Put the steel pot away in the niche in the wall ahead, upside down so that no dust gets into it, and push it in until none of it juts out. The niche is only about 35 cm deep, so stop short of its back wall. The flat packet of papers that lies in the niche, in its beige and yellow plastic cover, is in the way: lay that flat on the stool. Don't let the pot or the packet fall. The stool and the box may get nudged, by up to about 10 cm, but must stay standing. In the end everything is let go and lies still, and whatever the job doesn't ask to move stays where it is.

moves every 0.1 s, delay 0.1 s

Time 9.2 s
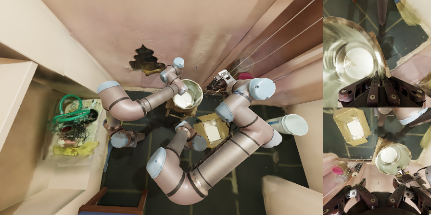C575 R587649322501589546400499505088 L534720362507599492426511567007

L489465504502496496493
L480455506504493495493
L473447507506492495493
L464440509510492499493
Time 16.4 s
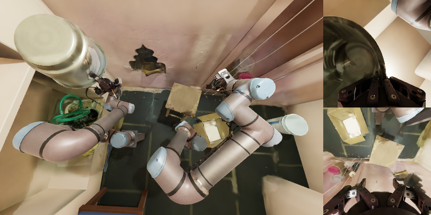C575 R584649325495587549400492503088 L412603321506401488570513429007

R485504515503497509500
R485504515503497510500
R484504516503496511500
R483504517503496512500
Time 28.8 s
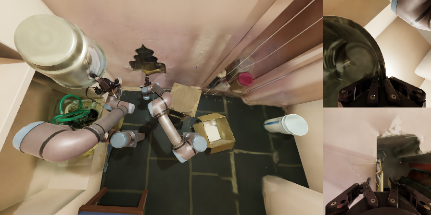C575 R450784437502501600500400501060 L412603321506401488570513429007

R501499514
R500499513
R500499512
R500499511
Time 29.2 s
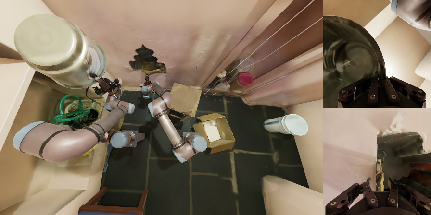C575 R450784440502501600500400501060 L412603321506401488570513429007

R501499510
R501499509
R501499508
R501499507
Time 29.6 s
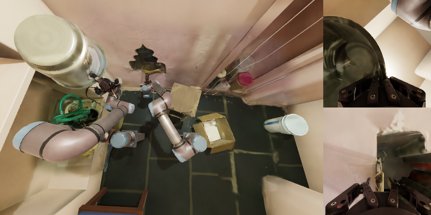C575 R450784442502501600500400501060 L412603321506401488570513429007

R500499507
R500499506
R500499506
R500500506
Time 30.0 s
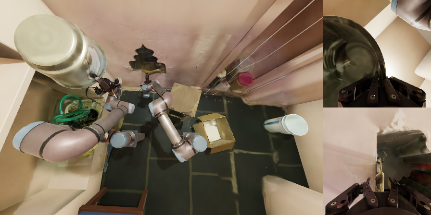C575 R450784443502501600500400501060 L412603321506401488570513429007

R501500505
R501499505
R501499505
R501499505
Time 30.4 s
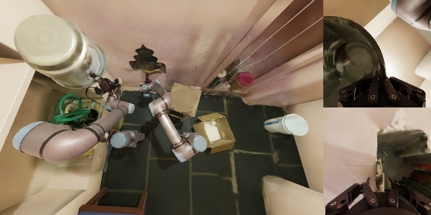C575 R450784444502501600500400501060 L412603321506401488570513429007

R500499506
R500499506
R500499506
R501499505
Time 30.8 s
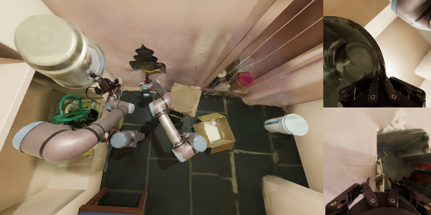C575 R450784445502501600500400501060 L412603321506401488570513429007

R501499504501500500460
R501499503501500500460
R501499502501500500460
hold
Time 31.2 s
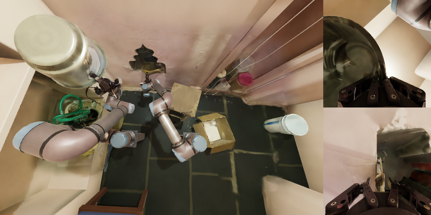C575 R451784446502500600500400500047 L412603321506401488570513429007

R500499501500500500460
R500499501500500500468
R500499501500500500478
R500500501500500500478
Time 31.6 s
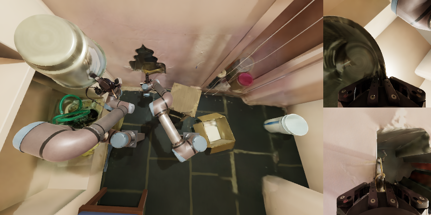C575 R451784446502500600500400500023 L412603321506401488570513429007

R500500500500500500478
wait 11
R500492494
R499486487
R499474470
R499462455
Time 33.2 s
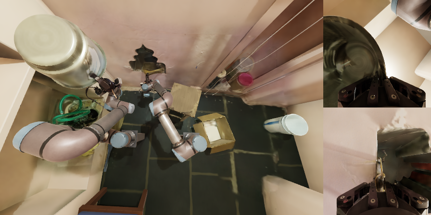C575 R451783444502501600500400501023 L412603321506401488570513429007

R499454443
R500450434
R500447430
R501447428
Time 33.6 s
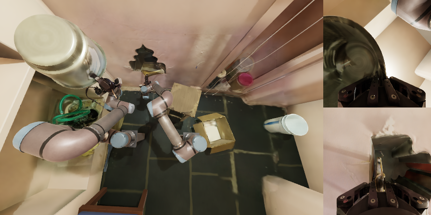C575 R450773430502501600500400501023 L412603321506401488570513429007

R501446427
R501446427
R501446427
R502446427
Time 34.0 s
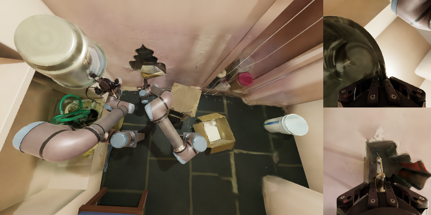C575 R450760412502501600500400501023 L412603321506401488570513429007

R508446429500498500490
R514445432500495500490
R526445439500490500490
R536446446501486500490
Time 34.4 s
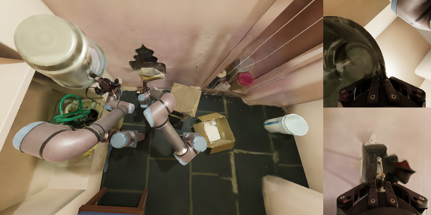C575 R452747395500501600500400501023 L412603321506401488570513429007

R546447455501482501490
R555449463501479501490
R559451467501477501490
R562452469500476500490
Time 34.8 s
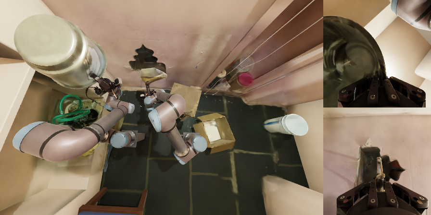C575 R463735385484500599500400500023 L412603321506401488570513429007

R564452470500476500490
R564453471500475500490
R565453471500475500490
R564453471501475500490
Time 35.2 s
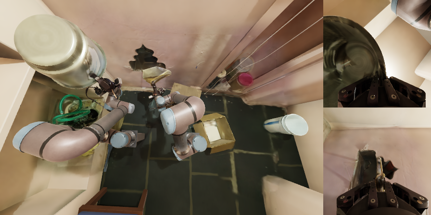C575 R478724378464501593500400501023 L412603321506401488570513429007

R565453470501475500490
R565454470501475500490
R565454470501475500490
R565454470500475500490
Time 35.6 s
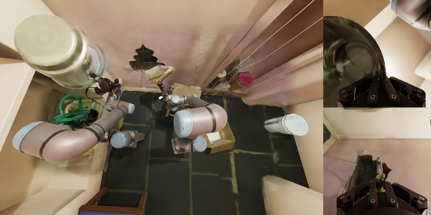C575 R494712371446500584500400500023 L412603321506401488570513429007

R565454470500475500490
R566454470500475500490
R566454469500475500490
R566454469500475500490
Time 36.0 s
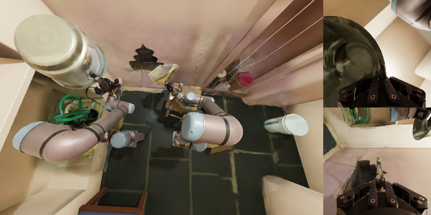C575 R509702364429501571500400501023 L412603321506401488570513429007

R567453470501475500490
R567453470501475500490
R568453471500475500490
R568453471500475500490
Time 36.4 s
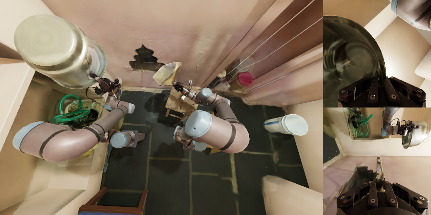C575 R524691357416500554500400500023 L412603321506401488570513429007

R569452471500475500490
R569453471500475500490
R553465477500481500490
R537476484500487500490
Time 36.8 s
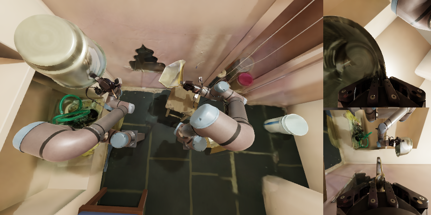C575 R538681351408500538500400500023 L412603321506401488570513429007

R522487491500493500490
R512494496500497500490
R506497498
R503499500
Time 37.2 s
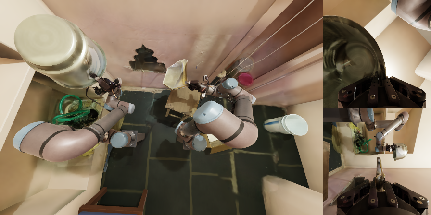C575 R545676347405500530500400500023 L412603321506401488570513429007

hold
hold
hold
hold
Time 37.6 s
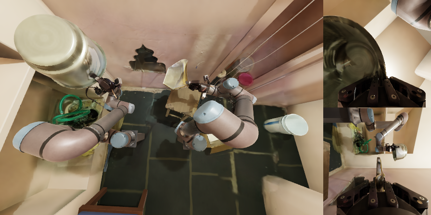C575 R545676347405500530500400500023 L412603321506401488570513429007

hold
R506506499500499500490
R524522496500497500490
R550545489500494500490
R578572478500491500490
R601598462500489500490
R584583465500491500490
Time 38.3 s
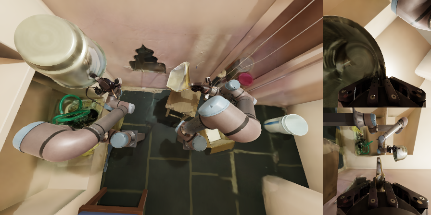C575 R558688344403500525500400500023 L412603321506401488570513429007

R591597450500489500490
R565572460500492500490
R571585446500491500490
R570591436500490500490
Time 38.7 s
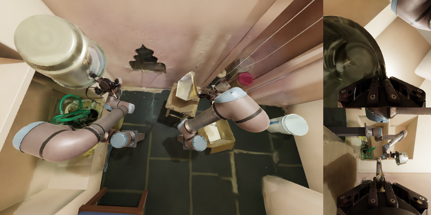C575 R576707335402500518500400500023 L412603321506401488570513429007

R555574447500492500490
R550572445500492500490
R538557454500494500490
R526540467500496500490
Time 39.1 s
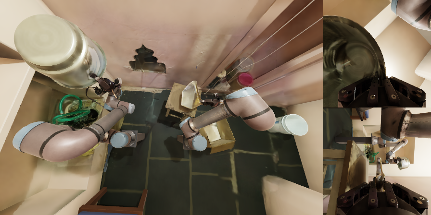C575 R592728320401500511500400500023 L412603321506401488570513429007

R516525478
R508514488
R504507494
R502503497
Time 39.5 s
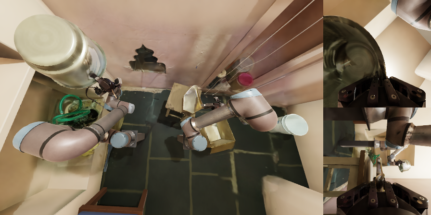C575 R595734315400500509500400500023 L412603321506401488570513429007

R501501498
hold
hold
hold
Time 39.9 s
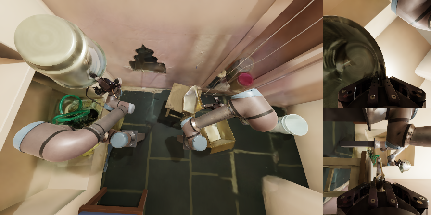C575 R596734314400500509500400500023 L412603321506401488570513429007

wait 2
R500504501
R500507501
R500510501
R500512500
R500513500
R500512500
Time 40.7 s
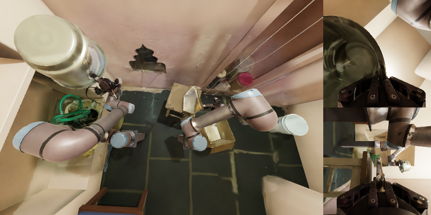C575 R596736314400500509500400500023 L412603321506401488570513429007

R500511500
R500510500
R500509500
R500509500
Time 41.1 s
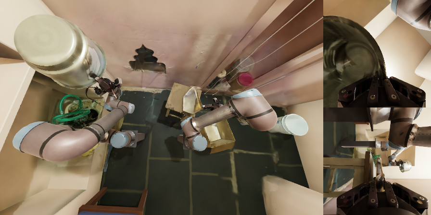C575 R596739314400500509500400500023 L412603321506401488570513429007

R500508500
R500507501
R500505501
R500505501
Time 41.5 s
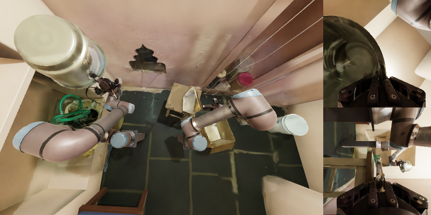C575 R596741314400500509500400500023 L412603321506401488570513429007

R500505500
R500505500
R500505500
R500505500
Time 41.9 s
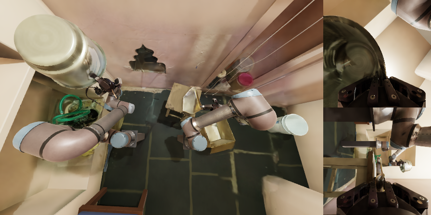C575 R596742314400500509500400500023 L412603321506401488570513429007

R500504500
R500504500
R500504500
R500504500
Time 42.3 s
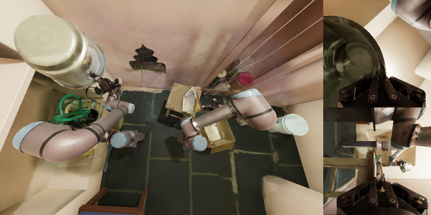C575 R596742314400500509500400500023 L412603321506401488570513429007

R500504501
R500504501
R500504501
R500503500
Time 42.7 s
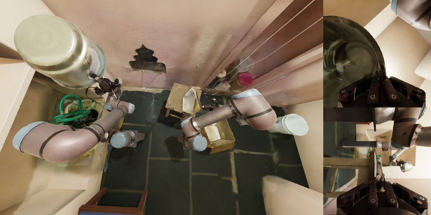C575 R596743314400500509500400500023 L412603321506401488570513429007

R500502500
hold
hold
hold
R500502500500500500540
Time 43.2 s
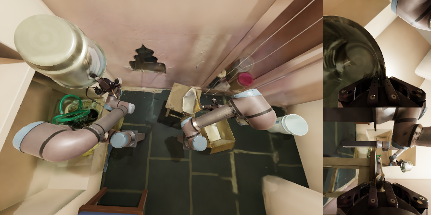C575 R596744314400500509500400500023 L412603321506401488570513429007

R500503500500500500540
R500503500500500500540
R500504500500500500540
R508498500500500500540
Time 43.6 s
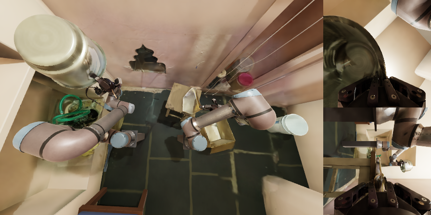C575 R596744314400500509500400500046 L412603321506401488570513429007

R516491499500500500540
R524485499500500500527
R530481498500500500525
R533478498500500500518
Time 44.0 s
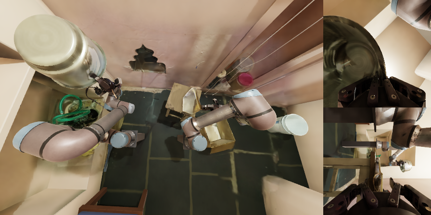C575 R599743314400500509500400500083 L412603321506401488570513429007

R534477498500500500505
R535477498
R535477498
R527482499
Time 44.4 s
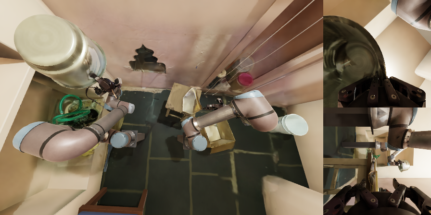C575 R607737313400499509501400501088 L412603321506401488570513429007

R518487499
R511492499
R505495500
R503497500
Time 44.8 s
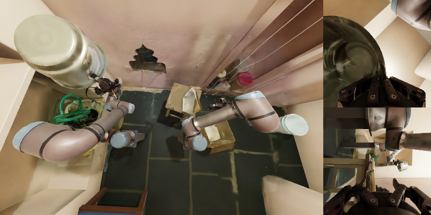C575 R612735313400499509501400501088 L412603321506401488570513429007

R502498500
R501498500
hold
hold
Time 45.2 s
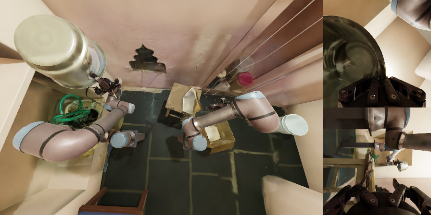C575 R612734313400500509500400500088 L412603321506401488570513429007

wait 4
L501501502499501499493
L503504509499502499493
L507510519498504499493
L512519532496507499493
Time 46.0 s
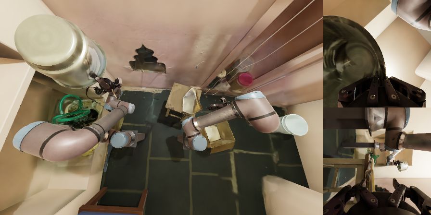C575 R612734313400500509500400500088 L412604322506401489569512429007

L517528544495510498493
L523539556493513498493
L530551566492515498493
L536564573491517497493
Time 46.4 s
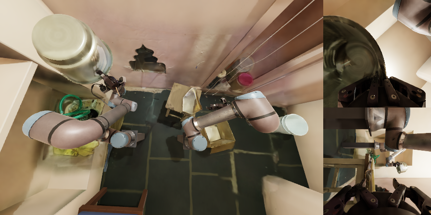C575 R612734313400500509500400500088 L416610331504400492564508424007

L542579578490519497493
L546593579489521496493
L537576560491517497493
L539587557490518497493
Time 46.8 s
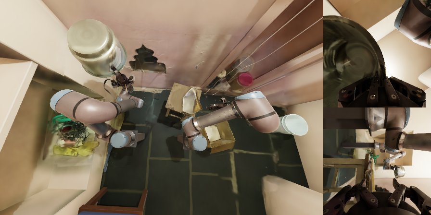C575 R612734313400500509500400500088 L427630351501400502550499413007

L542600554490519497493
L547619553488521496493
L538598540491517497493
L539611535490518496493
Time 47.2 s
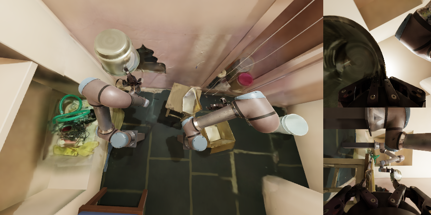C575 R612734313400500509500400500088 L438654364499401510536490407007

L538622528490519496493
L530598520492515497493
L530613514491516497493
L528623506490517496493
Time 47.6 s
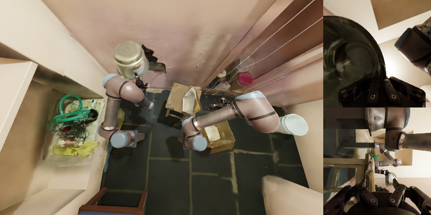C575 R612734313400500509500400500088 L446679371499402518522482404007

L522599503492514497493
L520611496491515496493
L517617489490516496493
L513627481489517496493
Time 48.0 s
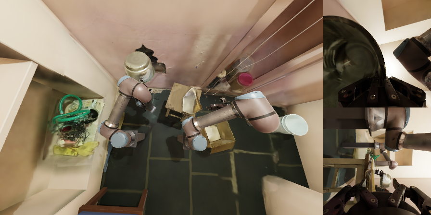C575 R612734313400500509500400500088 L452706371499403526509474404007

L509601482491514497493
L504601477492514497493
L500597473492513497493
L496597469492513497493
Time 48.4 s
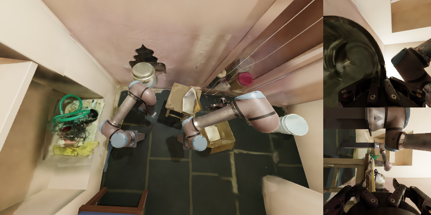C575 R612734313400500509500400500088 L454732366500406533497467406007

L493592467492512497493
L491581468493511497493
L491566472494509498493
L492548478496507498493
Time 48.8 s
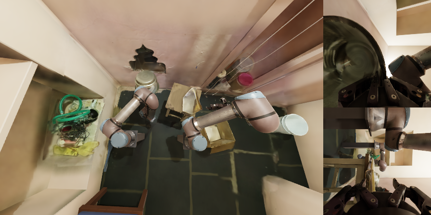C575 R612734313400500509500400500088 L452753359502408539487461409007

L495530486497504499493
L497517491
L498509495
L499504497
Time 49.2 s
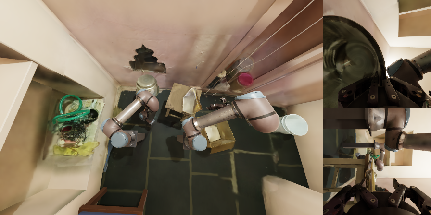C575 R612734313400500509500400500088 L451760356502409542483459411007

L499502499
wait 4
L500495508502501500493
L500490516503501500493
L500485524505501500493
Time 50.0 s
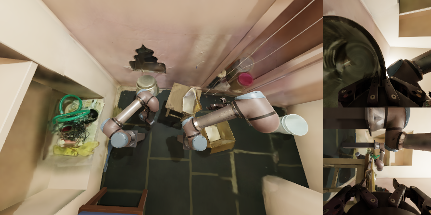C575 R612734313400500509500400500088 L451761356502409541483459411007

L501480530506501500493
L501478532506501501493
L501477534506501501493
L500479531505501501493
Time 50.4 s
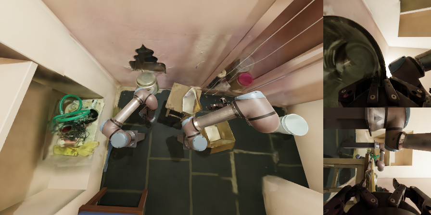C575 R612734313400500509500400500088 L451757363503407537482463409007

L500481529505501501493
L500483526505501501493
L500487520504501500493
L501489520503501500493
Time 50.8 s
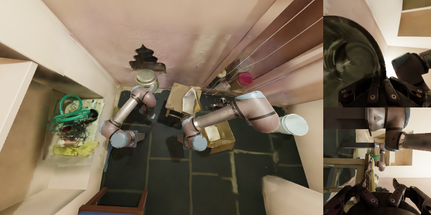C575 R612734313400500509500400500088 L451753370504406533481467408007

L501491520
L501493522502501500493
L501494521
L501496522
